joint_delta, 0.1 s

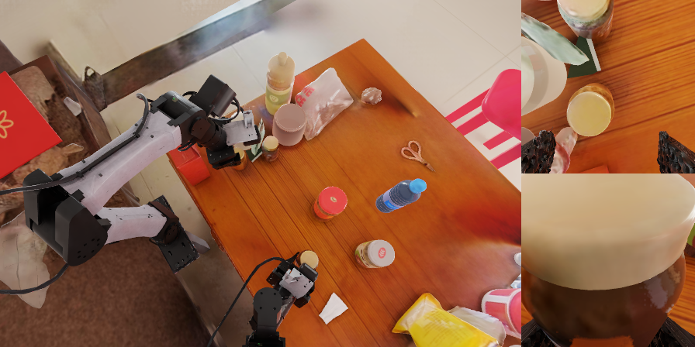R joints 53 86 8 50 33 16, 257 -46 50, 88 26 -39, 29 -96 2, 50. L joints 19 74 58 -58 14 37, 262 280 128, 33 -13 -93, -35 -94 1, 66. Camera 152 -1 796, 19 27 -94, 82 -57 0

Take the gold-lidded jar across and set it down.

R532575527507671612486 L503510486519484492499
